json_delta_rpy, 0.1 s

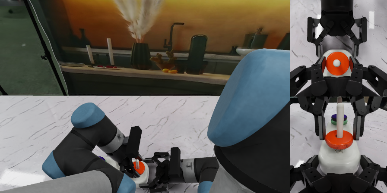R 373 -1 27, 13 90 -42, 99 -14 1, 83. L 375 21 82, -6 -43 -90, -99 14 0, 48. Camera 79 -9 727, 70 0 -71, 0 -100 0

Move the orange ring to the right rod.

{"right": {"grip": 0.51}, "left": {"position": {"x": 0.0, "y": 0.0, "z": 0.4}, "grip": 0.17}}
